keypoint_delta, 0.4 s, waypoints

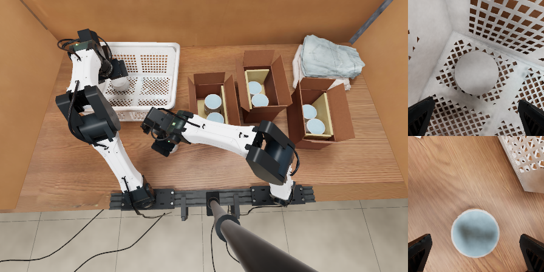R -149 699 242, -36 92 18, 44 0 90, 90. L -388 685 517, -12 93 34, 94 0 34, 90. Camera 790, 0 94 34, 100 0 0

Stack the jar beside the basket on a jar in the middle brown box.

R500541500504503494508502502 L500497501503499504494499501
